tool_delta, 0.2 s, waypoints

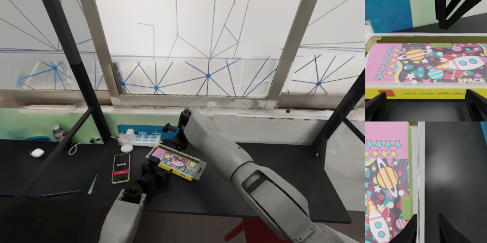R -18 674 599, -20 97 11, 45 -1 89, 24. L -99 710 504, 42 36 83, 89 0 -45, 88. Base. Camera 747, 0 64 76, 100 1 0

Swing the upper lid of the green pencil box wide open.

R499501503500500500501 L500500500500500500499 B500500500
